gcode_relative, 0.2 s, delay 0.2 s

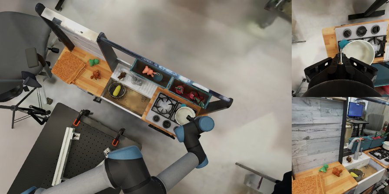R 733 -383 291, 1 2 -100, 11 99 3, 8. Camera 595 -127 1615, 10 6 -99, 48 -88 0

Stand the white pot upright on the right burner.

G91 G1 X0.3 Y0.2 Z-0.2 A0.0 B0.0 C0.0 S0.2
